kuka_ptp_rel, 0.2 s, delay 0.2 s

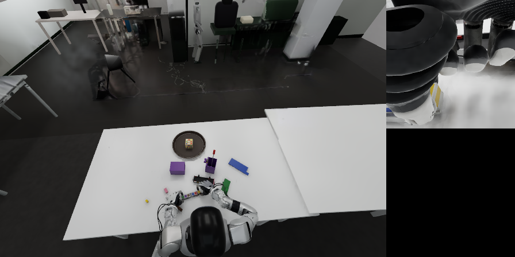R joints -21 -40 57 -20 -23 34 15, 259 1 17, -18 46 -87, -91 -42 -3, 18, tips -6 -84 129, -7 -115 130, 4 -79 86, 19 -84 84, 33 -87 74. L joints 25 24 -22 -36 49 33 -20, 229 109 18, 16 -56 -81, 97 24 3, 19, tips -10 82 132, -13 113 133, -1 79 85, 14 83 83, 28 83 77. Camera -73 42 1062, 64 -2 -77, -6 -100 -2

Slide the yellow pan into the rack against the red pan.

R: PTP_REL {A1 1.06, A2 2.39, A3 1.09, A4 -2.36, A5 -2.41, A6 7.23, A7 -0.30}
R: GRIP(0.0)
L: GRIP(0.0)
